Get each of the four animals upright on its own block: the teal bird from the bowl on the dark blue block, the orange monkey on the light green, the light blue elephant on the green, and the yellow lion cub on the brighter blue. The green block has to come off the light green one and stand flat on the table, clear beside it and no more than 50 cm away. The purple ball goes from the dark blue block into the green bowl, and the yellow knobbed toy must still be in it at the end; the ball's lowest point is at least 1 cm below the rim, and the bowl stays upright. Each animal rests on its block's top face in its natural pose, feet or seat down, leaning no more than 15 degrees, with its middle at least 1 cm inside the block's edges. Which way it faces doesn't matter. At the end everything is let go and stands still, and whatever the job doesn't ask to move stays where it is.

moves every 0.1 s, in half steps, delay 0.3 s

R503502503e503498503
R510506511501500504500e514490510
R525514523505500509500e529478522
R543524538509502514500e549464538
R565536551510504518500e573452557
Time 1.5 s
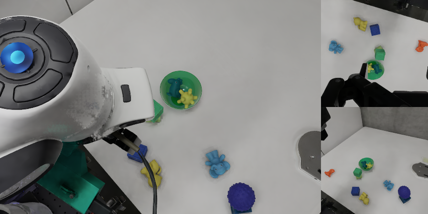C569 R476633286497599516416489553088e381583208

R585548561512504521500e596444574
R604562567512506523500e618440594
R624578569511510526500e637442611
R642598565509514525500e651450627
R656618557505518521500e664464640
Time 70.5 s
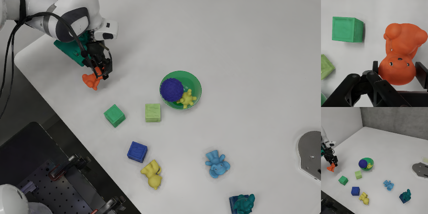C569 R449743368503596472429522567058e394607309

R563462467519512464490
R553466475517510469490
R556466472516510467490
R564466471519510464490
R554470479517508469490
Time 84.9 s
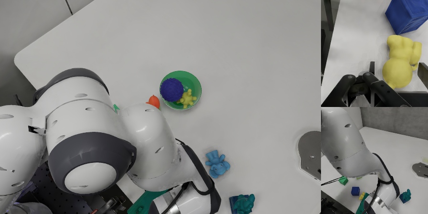C569 R495767281469573562569473567067e471615281

R500494500
R500494500
R500494500
R500494500
R500494500
R500494500500500500460
R500494500500500500460
R500496500500500500460
R497496499500500500460
R496498499501500502460
R496498499501500502463
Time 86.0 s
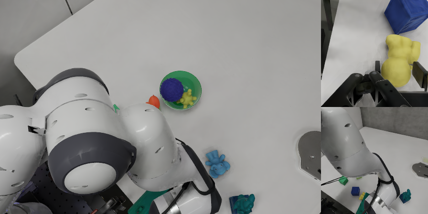C569 R495767281470573562569472567048e471615281

R496500499501500502463
R497498499501500502463
R498498501
hold
hold
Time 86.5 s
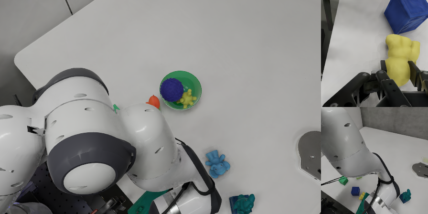C569 R495767281470573562569472567037e470614280

hold
R498478501
R500456500
R503428503491502493490
R506408506479504484490
R510404522468504475490
R508404542460504472490
R512414557457504468490
R516426564456506467490
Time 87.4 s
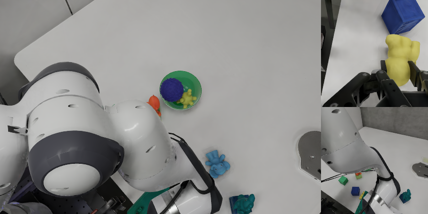C569 R497759279473577558568472568037e465607280

R523438566456506465490
R529446564458508464490
R529452564458508464490
R528454562458506464490
R517454562456506465490
